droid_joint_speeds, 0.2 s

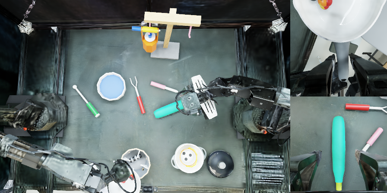R joints -23 -17 42 32 44 -63, 52 -141 133, -19 50 -85, 93 36 1, 59. L joints -26 0 16 -34 61 -44, -277 163 184, -56 -2 -83, -71 -51 50, 24. Camera -3 -5 843, 11 3 -99, 1 -100 -3

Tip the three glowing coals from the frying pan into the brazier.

[0.00, 0.00, 0.00, 0.00, 0.00, 0.00, 0.09, 0.46, 0.11, 0.17, -0.91, 0.16, 1.07, 1.00]
